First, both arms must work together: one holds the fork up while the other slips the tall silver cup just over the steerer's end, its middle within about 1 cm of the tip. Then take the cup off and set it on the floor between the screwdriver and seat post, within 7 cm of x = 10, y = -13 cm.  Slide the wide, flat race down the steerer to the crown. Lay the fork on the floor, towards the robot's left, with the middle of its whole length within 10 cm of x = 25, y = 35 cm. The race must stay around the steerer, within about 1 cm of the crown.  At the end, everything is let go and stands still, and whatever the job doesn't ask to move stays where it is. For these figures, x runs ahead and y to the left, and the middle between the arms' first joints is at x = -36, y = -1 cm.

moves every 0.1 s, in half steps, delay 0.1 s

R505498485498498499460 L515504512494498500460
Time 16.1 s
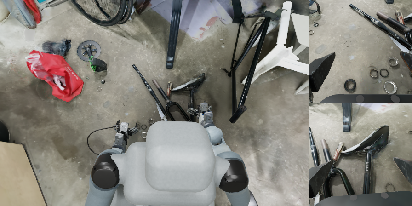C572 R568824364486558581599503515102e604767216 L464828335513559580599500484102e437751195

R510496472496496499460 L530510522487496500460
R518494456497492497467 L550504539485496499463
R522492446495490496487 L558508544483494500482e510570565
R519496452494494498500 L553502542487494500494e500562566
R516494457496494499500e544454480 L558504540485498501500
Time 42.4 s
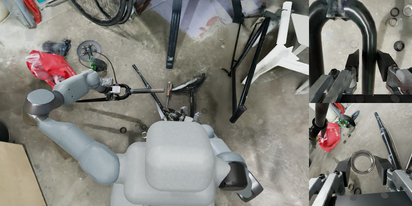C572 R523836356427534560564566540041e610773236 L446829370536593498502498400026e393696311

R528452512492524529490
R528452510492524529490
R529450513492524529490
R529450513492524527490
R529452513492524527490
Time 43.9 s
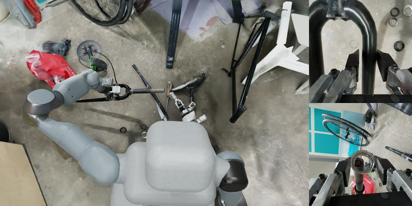C572 R530810371452510587522597501041e592776223 L446829370536593498502498400026e393696311

R494488511
R496492505e516500510
R499494504e518498509
R499494502
R499494502
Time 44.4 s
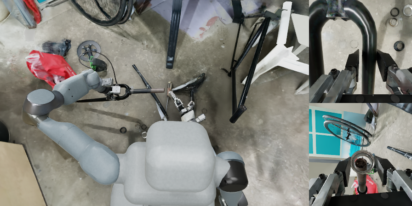C572 R529809372453510588521598500041e592776225 L446829370536593498502498400026e393696311

R499494502
R499496502
hold
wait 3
R494502504500504500490
R487504508502506501490
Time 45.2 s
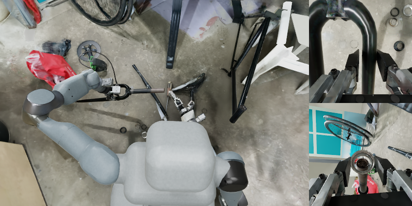C572 R529808373454509588521598501041e592777225 L446829370536593498502498400026e393696311

R477506511502508501490
R476512515500510500490e491510520
R474510512500508500490e504508525
R476510508501504498490
R482510504500504500490
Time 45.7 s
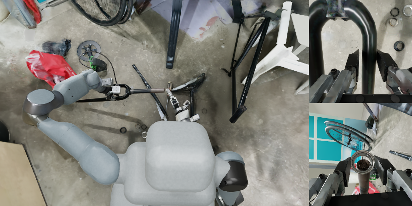C572 R523810376460508592521598501041e589778229 L446829370536593498502498400026e393696311

R485508501502504501490
R489506500e517502517
R490506503e528500523
R492504505
R495504507
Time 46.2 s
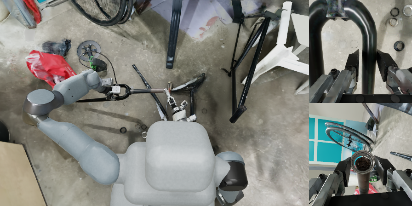C572 R521810377462507592520598501041e591779232 L446829370536593498502498400026e393696311

R499504508498498499490
R500504511e525500524
R501502509498494499490e535498527
R498502506498490499490
R500500506498488499490
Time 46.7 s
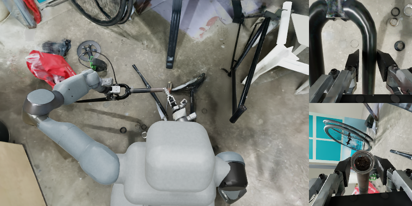C572 R520811379458508590520598500041e596779236 L446829371536593499503498400027e393696311

R500500506498486499490
R500500506496482499490
R500500506496480499490
R500500506498480499490
R498502506496480501490
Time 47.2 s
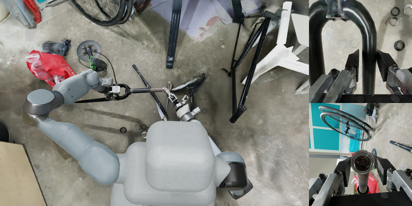C572 R520811380444511582520598501041e603777242 L446829371536593499502498400027e393696311

R498502506496480501490
R498500506498482499490
R499502504498484499490
R499502502498486499490
R502502501498490499490
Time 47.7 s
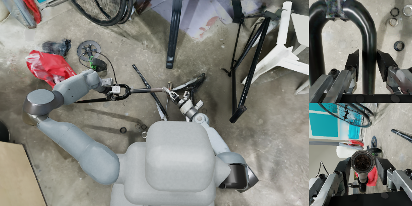C572 R518811380431513571520598501041e609776249 L446829370536593498502498400027e393696311

R503502499498492499490
hold
hold
hold
hold
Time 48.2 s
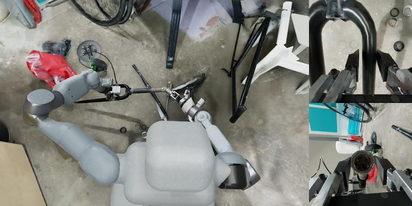C572 R519811380428514568520598501041e611775250 L447829370536593498502497400027e393696311

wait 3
R509500499
R518498498
R529502496499504496490
R537504492501508492490
R537518486502506482490
R533530484502506475490
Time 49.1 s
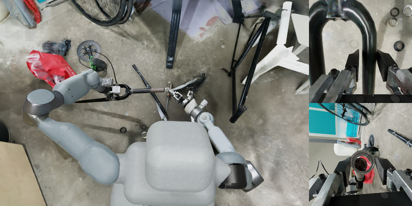C572 R525813379432519571527596501041e614773248 L446829370536593498502497400027e393696311

R524544485505502470490
R514556484503496467490
R512564485502494465490
R512566491503492463490
R511566493503490463490
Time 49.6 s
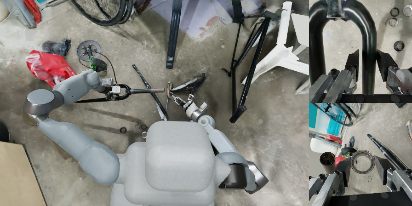C572 R530828375439537570555583505041e617771248 L446829370536593498502497400027e393696311

R511566493503492463490e497504514
R512566491502492465490e493506512
R508566490502490465490
R513564494502488465490
R512560496504486465490
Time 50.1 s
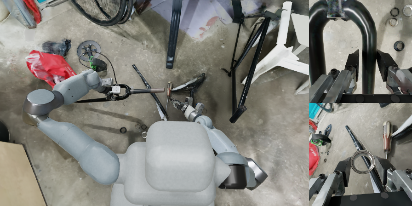C572 R534845373448554566579560513041e617771253 L446829370536593498502497400027e393696311

R518556498504486465490
R520554497503484467490
R524552498503482467490
R528552499504482465490
R528552499504482465490
